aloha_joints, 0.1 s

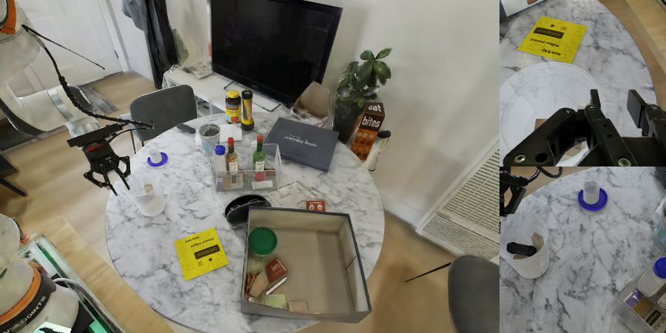R joints 29 24 16 -129 -32 100 -10, 297 149 149, -18 -79 -58, -98 22 1, 33. Camera 135 -456 736, 58 41 -70, 59 -81 1
[0.511, 0.412, 0.271, -2.257, -0.559, 1.746, -0.169, 0.38]

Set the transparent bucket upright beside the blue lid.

[0.515, 0.435, 0.266, -2.244, -0.593, 1.744, -0.162, 0.35]
